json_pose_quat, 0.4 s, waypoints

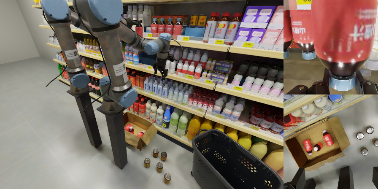R 373 -351 873, 11 12 -99, -38 -91 -15, 88. L 518 -52 1244, 99 -9 6, 9 100 0, 33. Camera -455 -775 1298, 69 49 -54, 58 -81 0
{"right": {"position": [0.373, -0.351, 0.873], "rotation": [0.069, -0.977, 0.198, -0.041], "gripper": 0.088}, "left": {"position": [0.518, -0.052, 1.244], "rotation": [0.728, 0.031, 0.685, -0.033], "gripper": 0.033}}

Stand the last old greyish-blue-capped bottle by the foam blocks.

{"right": {"rotation": [0.070, -0.977, 0.199, -0.040]}, "left": {"position": [0.571, -0.058, 1.319], "rotation": [0.731, 0.028, 0.681, -0.028], "gripper": 0.000}}
